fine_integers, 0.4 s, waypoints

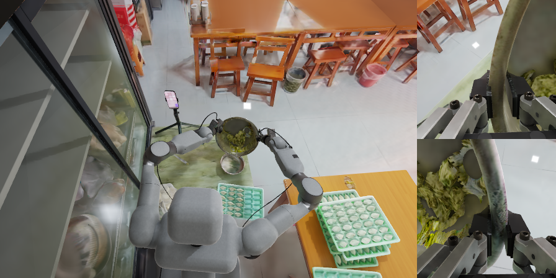R 740 -343 253, 64 20 -74, 32 -95 2, 13. L 799 -83 279, 71 -34 -62, -55 -81 -19, 13. Camera -116 -40 1495, 54 3 -84, 7 -100 1
73993,-34336,25333,-28013,-4738,-10909,1343,79901,-8274,27852,25846,-9295,13282,1335

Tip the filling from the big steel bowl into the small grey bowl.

75196,-35092,26490,-27899,-4753,-11396,0,80527,-8634,27980,25824,-9088,13372,0
